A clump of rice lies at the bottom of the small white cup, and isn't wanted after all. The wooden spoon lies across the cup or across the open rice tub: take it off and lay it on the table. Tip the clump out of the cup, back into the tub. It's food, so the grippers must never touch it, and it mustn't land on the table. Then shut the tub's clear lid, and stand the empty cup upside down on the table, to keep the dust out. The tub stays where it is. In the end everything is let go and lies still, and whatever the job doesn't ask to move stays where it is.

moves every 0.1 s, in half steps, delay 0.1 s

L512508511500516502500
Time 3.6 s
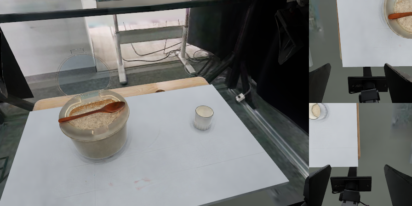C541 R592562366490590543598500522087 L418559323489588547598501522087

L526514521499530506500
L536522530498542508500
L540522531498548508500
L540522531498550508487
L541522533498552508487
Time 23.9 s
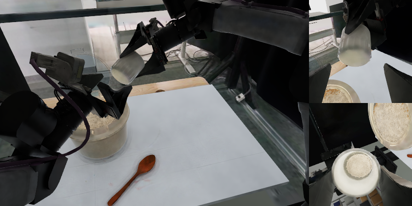C541 R483567364411544486544590502063 L477567349551474582585501448086

L498514500
L498508500
L498506500
hold
hold
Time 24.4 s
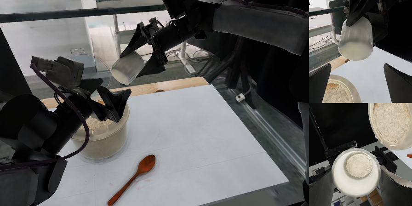C541 R483567364411544486544590502063 L477570349550476583585499448086

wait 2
L506496516
L511492532498502501500
L518484544
L524464543
L524462537506502500500
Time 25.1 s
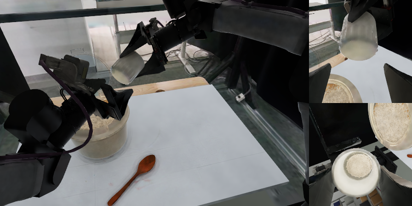C541 R483567364411544486544590502063 L478572353551479583585498447086

L518468525
L515472522
L516472520
L517472523
L515470522
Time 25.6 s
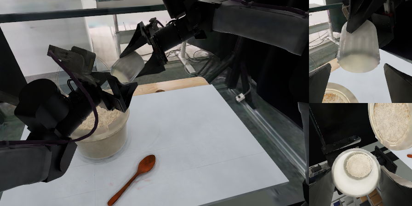C541 R483567364411544486544590502063 L481570358553479582584498446086

L513472524506496501500
L513472524506496501500
L511472521506496501500
L508474516506496501500
L505474514506496500500
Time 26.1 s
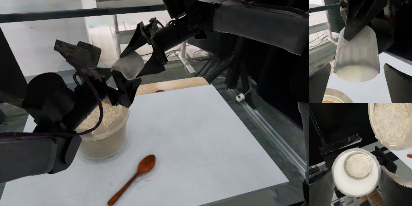C541 R483567364411544486544590502063 L483569360553479582583498445086

L503476511506496501500
L503476511506496501500
L504474509506496500500
L504474509506496500500
L500480506506496501500
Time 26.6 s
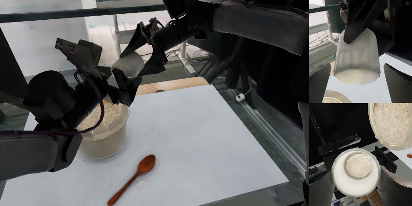C541 R483567364411544486544590502063 L483568361553478582584498445086

L499490504
L500496502
hold
hold
hold
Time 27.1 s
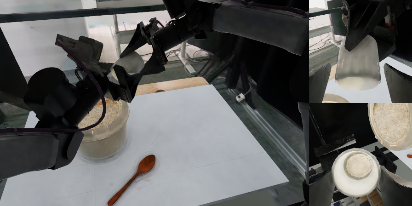C541 R483567364411544486544590502063 L483567362552477582585500447086

hold
L500500500500502500460
L500498500500502500460
L500500500500500500460
L500500500499500498460
L498500500498500500460
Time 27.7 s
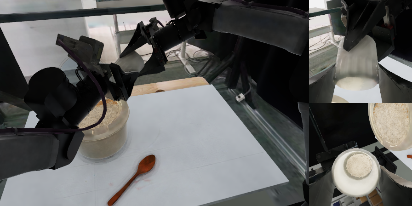C541 R483567364411544486544590502063 L483566362552477582584500446061

L498500501500500500460
R500500498500500500524
R500500498500498500524
R500500498500498500521
hold
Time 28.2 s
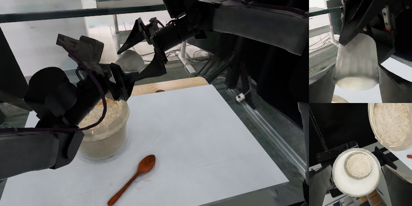C541 R483567364411544487544590502085 L483567362552477582584500446061

hold
hold
hold
R524488504 L484508475
R547476510 L467516452
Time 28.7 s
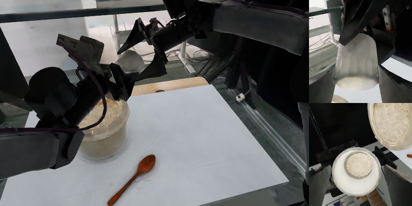C541 R483568363412544486545589501086 L483567362552477582584500446062

R561462513505498503500 L453526433
R550456515508500508500 L465512444
R528454513523496516500 L462518455496500501490
R511460507531492518500 L450534461489498503490
R506472508534490519500 L436548459484494506490
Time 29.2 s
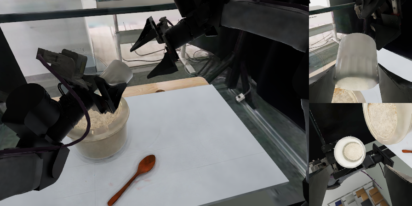C541 R491567367411544486544590502086 L475571354550479584586500449062

R507484504524492512500 L457534466489498503490
R505496503522492510500 L459534467490500506490
R502502509524492510500 L451542467488500507490
R499506512528492511500 L439554464484496508490
R502508509521494507500 L460540469490500508490
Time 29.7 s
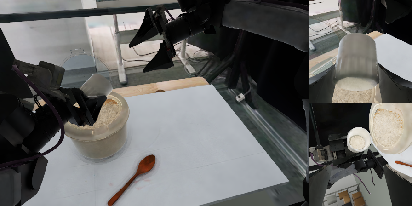C541 R489564369408538488535591522086 L461578350545489589589497455062

R500516515524492510500 L466538471485502511490
R496520524533490515500 L462542472478502515490
R493526527539488516500 L473526483472502522490
R492534531539488516500 L495490497475506527490
R490542532540486514500 L505460512482508532490
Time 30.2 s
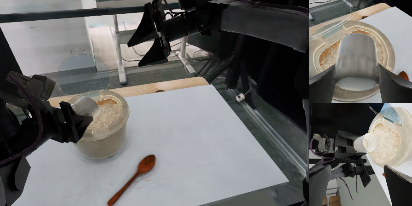C541 R486563374405528490521586546086 L453591345542516589591489459062

R489552534538486512500 L504454517483506533490
R488562538536486511500 L501466521479504534490
R488562538538488512500 L498480524473500532490
R489562536538488514500 L496486526471500534490
R487560536538486514500 L496486526471500532490
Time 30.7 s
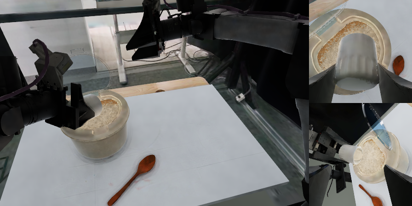C541 R482565380402517489504569573086 L455588346542546578590491457062

R487562536536486511500 L493484527471500532490
R488562538536488511500 L495486528469500532490
R488550538540488514500 L495488528467500531490
R488540538541488517500 L495490528468500529490
R487534536539488516500 L494492523482500522490
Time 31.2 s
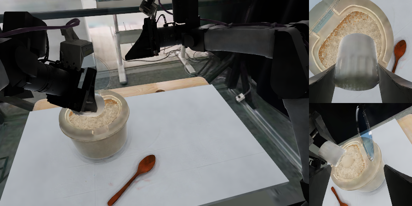C541 R479572387402509483489545589086 L457587349533573559590494457062

R489530534536490513500 L492492516497500514490
R492524531530492512500 L493494504502500509490
R496516526522494510500 L496494499
R496514524519496507500 L498494500
R496516524517496506500 L500494498
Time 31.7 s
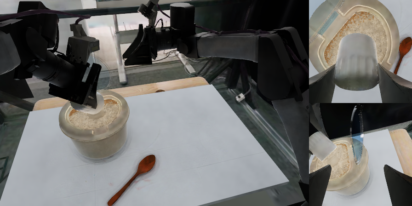C541 R476575391403504478479524595086 L456586352528578555590498457062

R494518525520496509500 L500496500
R495522528520496509500 L500498498
R496524526515498506500
R499520522510500502500
R500514518
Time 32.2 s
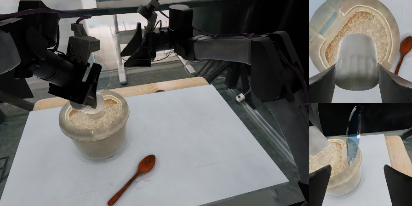C541 R475576393403502474474511596086 L456586352527579555590499457062

R502510517
R502512515
R502516515
R502516515
R500514515
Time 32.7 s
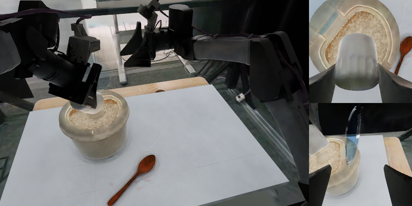C541 R475576393404502474474509596086 L456586352527579555590499457062

R500510510
R499502506
hold
hold
hold
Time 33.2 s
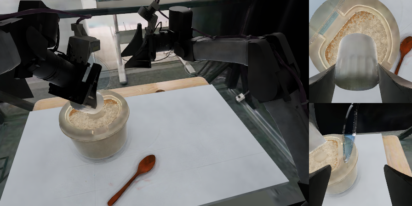C541 R475578395403502474474509596086 L456586352527579555590499457062

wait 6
R478500490 L486496474494488500490
R453500482 L469490449487478501490
R447502482 L463486443489472503490
R431504472 L456486444489468503490
R425504471 L448494437485462502490
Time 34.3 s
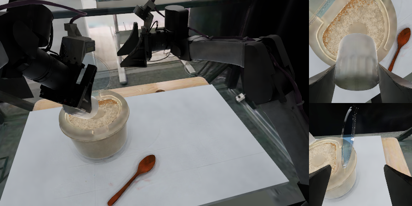C541 R470577394403502474474509596086 L454583344523582553593499462062

R432504477 L450500444483464502490
R440502477502504500500 L451498442485462502490
R448500477506504501500 L450498438483462504490
R454498476506504501500 L450496444484464504490
R474494471520502503483 L450506444484460504490
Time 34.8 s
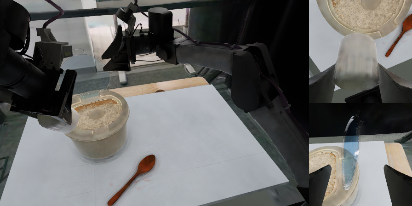C541 R459577389404502474474508596086 L445581329511588547598498482061

R493492463534502502483 L448516444483458504490
R501494469531502501490 L458518454487466503490
R509472463538502505489 L465546460479470501490
R515452456543500509489 L469570461472472497490
R516446454543498511494 L472574462468474496490
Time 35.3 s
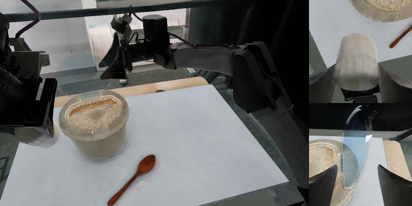C541 R457582385404507475474496597063 L439582320502591541600498500061

R514448454543498511490 L474580465468474496490
R514462454541498508491 L477588469468476496490
R514470452542498506495 L477598469466474496490
R513474448544496507492 L476600471466474496490
R516478446544496507492 L475598469466474496490
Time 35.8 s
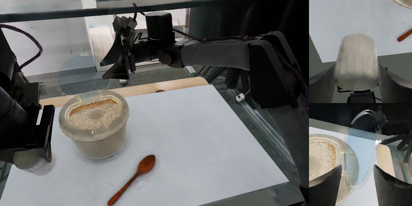C541 R460579380404510476474473593050 L435597313500597524599497513061

R516480446542496506500 L475596467466474496490
R516484446542494506494 L478598466466474496490
R517486449544494507494 L480598464466474496490
R517486451542494506500 L482590465468476496490
R517490449548494508495 L487586470476482498490
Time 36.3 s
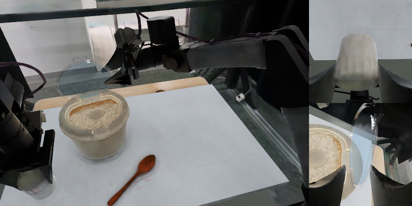C541 R463580373404514475471452583039 L431614308501600506596497527061

R520496445551494509495 L491586477484488500490
R520502443556492508494 L495570478486492499490
R522506444558492508500 L496554476486492499490
R521512450560490509500 L495544480488494499490
R520516453560490509500 L496542483490494500490
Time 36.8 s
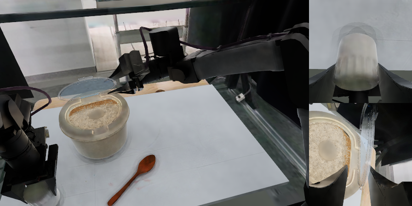C541 R466585365405520475469430565031 L431625307501600503595498530061

R532508465553490509500 L497536481488494499490
R544498472546492507500 L497526481488494499490
R565476485533494508500 L496522483490494500526
R581458498521496507500 L496520483490494500526
R574458502513498505500 L496520483490494500522
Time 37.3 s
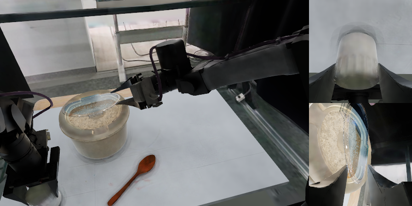C541 R472590361406524477468416543031 L431628307501600502595498530074

R574454500509496506500 L497520481490494500500
R579456491505492505500 L498518485490494500500
R583456488503492503500 L499510489494496500500
R585448490503492505540 L499474496
R582442487504490507540 L499442498
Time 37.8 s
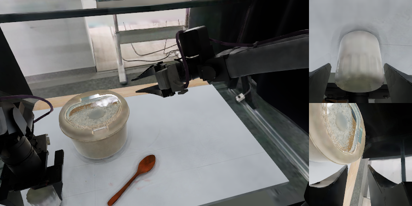C541 R487583367405525480468415542040 L430630305502600497595499532086

R576444486504490507538 L496418507
R558452484506490508517 L491424527514500503500
R532460479508490508509 L491430527514500503500
R514466477508490510500 L496438517510500502500
R508468477506492508500 L496440516510500502500
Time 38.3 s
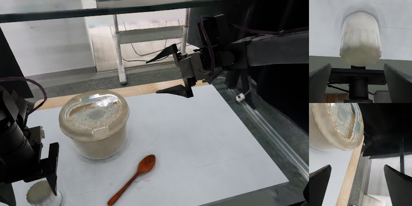C541 R498578369406525479468415542086 L430619303503600494594500533086

R507470479504494507500 L496444517512500503500
R507470481504494507500 L496450516512500503500
R507470479504494507500 L497456514510500502500
R506476483503496505500 L497460514510500502500
R505488489 L497462514510500502500
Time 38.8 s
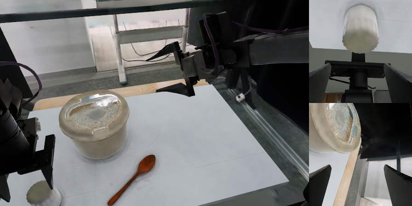C541 R498575367405523477469413540086 L430613304502600494594500533086

R503504495 L497462512510500502500
R502512499 L497460512510500502500
R502512499 L497466512510500502500
R502512499 L497472512510500502500
R502512499 L500476510508502502500
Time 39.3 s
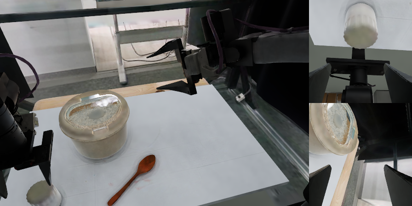C541 R499573366405522477470413539086 L430609304502600495594500533086

R500508500 L500476510508500502500
R500504500 L498478510508500502500
L500478510508502502500
L500484508508502502500
L501490504
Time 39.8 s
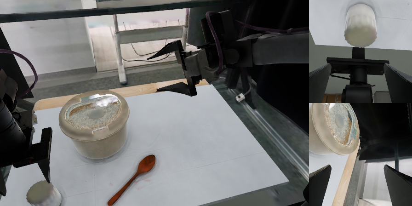C541 R499574366405522476470413539086 L430607305502600497594499533086

L501496502
hold
hold
hold
hold
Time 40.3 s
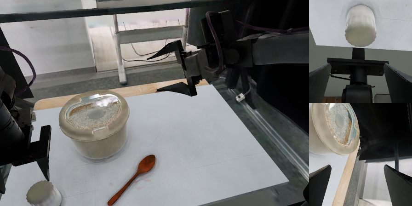C541 R499574366405522476470413539086 L430607305501600498594499533086

hold
hold
hold
hold
hold
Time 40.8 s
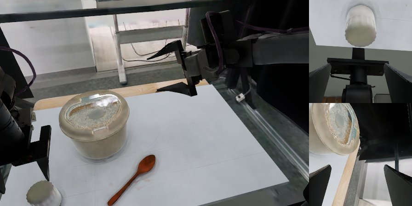C541 R499574366405522476470413539086 L430607305501600498594499533086

hold
hold
hold
hold
hold
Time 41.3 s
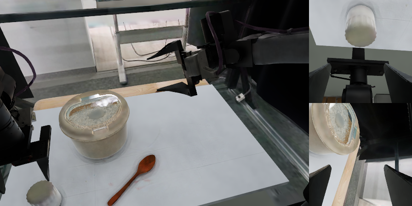C541 R499574366405523477470413539086 L430607305501600498594499533086

done
